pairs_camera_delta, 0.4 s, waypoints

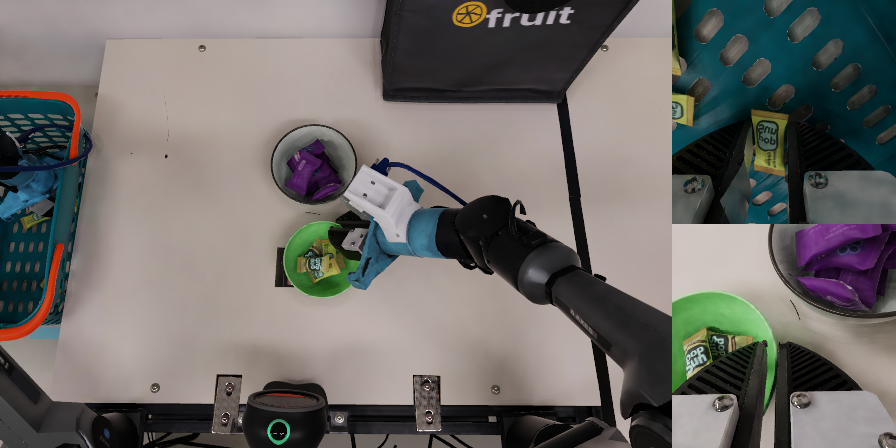R 8 8 676, -63 -1 77, 50 -77 40, 6. L -494 -44 881, 0 27 96, 68 -71 19, 22. Camera 847, -1 -27 -96

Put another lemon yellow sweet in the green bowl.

R: position x=+0 y=+0 z=+0 rotation rx=+0.0 ry=+0.1 rz=+0.1 grip=-6 | L: position x=+15 y=-10 z=-149 rotation rx=+9.6 ry=+10.8 rz=+16.7 grip=-22
